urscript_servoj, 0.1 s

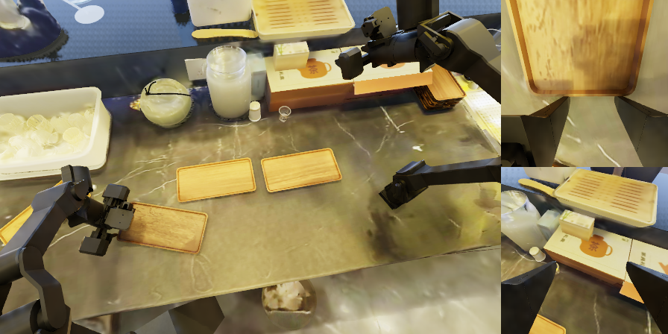R joints 1 69 73 -44 1 -1, 349 -395 283, 75 -1 -66, 1 -100 3, 86. L joints -6 113 74 -52 0 124, 350 366 15, 0 0 -100, -77 64 0, 56. Camera 23 105 732, 37 -21 -91, -51 -86 0
servoj([0.0236, 1.2121, 1.2683, -0.7742, 0.0232, -0.0106]) # right
rq_move(1) # right
servoj([-0.0992, 1.9700, 1.2994, -0.9030, -0.0004, 2.1608]) # left
rq_move(90) # left

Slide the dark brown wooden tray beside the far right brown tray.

servoj([-0.1341, 1.9405, 1.2555, -0.8890, 0.0016, 2.1119]) # left
rq_move(88) # left
